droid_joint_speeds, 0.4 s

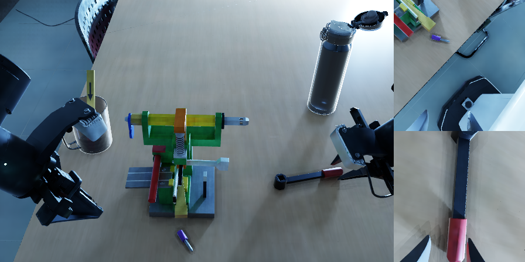R joints -11 141 125 -71 -37 -122, 500 -291 33, 11 58 -81, 91 27 32, 29. L joints -25 79 74 -58 24 16, 262 110 197, 20 -57 -80, -74 -62 25, 32. Camera -58 -41 600, 75 3 -65, 5 -100 0

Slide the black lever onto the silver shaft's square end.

[0.03, -0.03, -0.16, 0.18, -0.01, 0.05, 0.65, 0.00, 0.00, 0.00, 0.00, 0.00, 0.00, 0.63]
